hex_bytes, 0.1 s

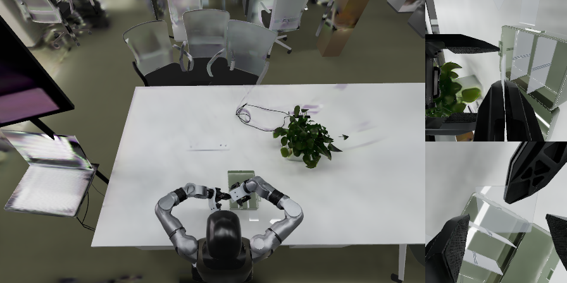R 95 1039 354, -50 87 -2, -46 -25 85, 66. L 68 1040 342, 86 51 0, -51 86 -2, 0. Camera 1192, -1 83 55, 100 2 0

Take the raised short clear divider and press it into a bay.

79A7D37D67E07C289A2F9800800800800800800FFF
